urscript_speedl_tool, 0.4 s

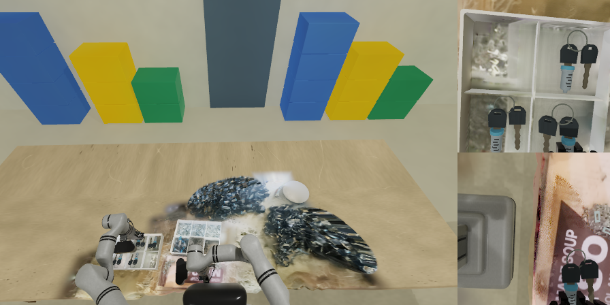R -91 1176 274, 8 100 1, -13 0 99, 13. L -474 1173 457, -1 99 17, -100 1 -7, 12. Camera 1208, 1 73 68, 100 -1 0

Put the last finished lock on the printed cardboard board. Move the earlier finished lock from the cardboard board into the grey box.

speedl(in_tool([-0.001, -0.002, 0.000, 0.02, 0.00, 0.01]), a=5) # right
rq_move(255) # right
speedl(in_tool([0.003, 0.000, 0.019, 0.00, 0.00, 0.00]), a=5) # left
rq_move(255) # left
